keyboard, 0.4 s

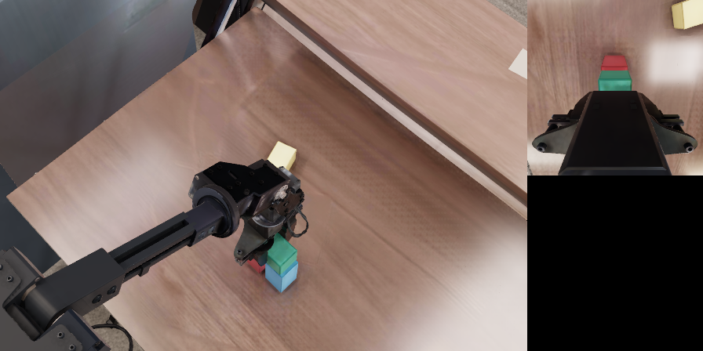R 7 745 289, 1 100 -1, 71 0 71, 29. Camera 829, 0 89 45, 100 0 0

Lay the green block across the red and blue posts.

> s1 z11
